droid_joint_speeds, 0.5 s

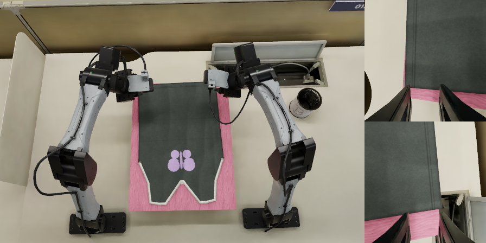R joints 14 117 111 -61 -23 -72, 449 -130 184, 26 46 -85, 96 -5 27, 31. L joints -12 116 111 -64 23 73, 443 148 185, 24 -45 -86, -97 -7 -23, 31. Camera 9 8 1126, 31 -1 -95, -3 -100 0

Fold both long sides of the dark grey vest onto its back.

[-0.02, 0.30, 0.29, -0.04, -0.01, -0.08, 0.70, 0.02, 0.30, 0.30, -0.06, 0.00, 0.08, 0.69]
